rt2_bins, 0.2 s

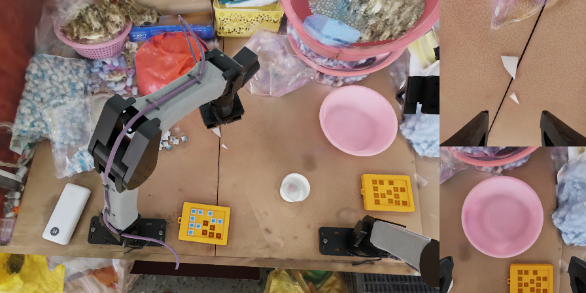R 276 -342 300, 46 0 -89, 1 -100 0, 90. L 292 71 93, -2 3 -100, 36 -93 -3, 38. Camera -30 53 842, 32 2 -95, 5 -100 0

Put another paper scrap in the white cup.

0 128 128 128 128 128 128 0 132 133 112 127 128 129 147
